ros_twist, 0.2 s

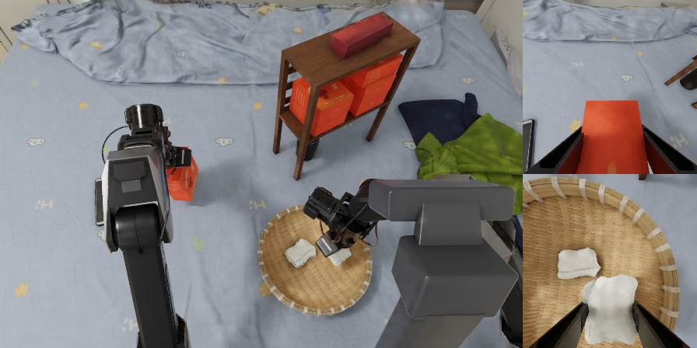R 280 -16 93, 6 0 -100, 50 -87 3, 42. L 499 371 166, 50 -15 -85, -14 -99 9, 49. Camera 0 194 876, 53 -4 -85, -4 -100 2

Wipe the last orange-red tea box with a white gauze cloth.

right_twist: {linear: {x: 0.021, y: -0.002, z: 0.060}, angular: {x: 0.23, y: -0.16, z: -0.25}}
right_gripper: {position: 0.000}
left_twist: {linear: {x: -0.012, y: -0.112, z: 0.029}, angular: {x: -0.33, y: -0.21, z: -0.12}}
left_gripper: {position: 0.006}
